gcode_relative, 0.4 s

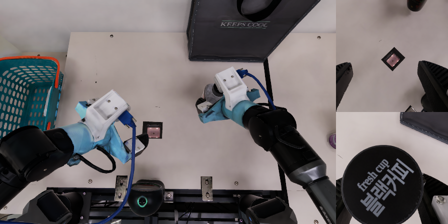R 320 -156 280, 54 26 -80, 44 -90 1, 66. L 223 79 347, 38 -39 -84, -72 -70 0, 92. Camera 111 -27 840, 28 1 -96, 1 -100 -1

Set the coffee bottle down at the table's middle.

T1 G91 G1 X-24.1 Y9.4 Z-35.0 A0.1 B0.3 C2.6 S25.5
T2 G91 G1 X0.0 Y0.0 Z0.0 A0.0 B0.0 C0.0 S92.8
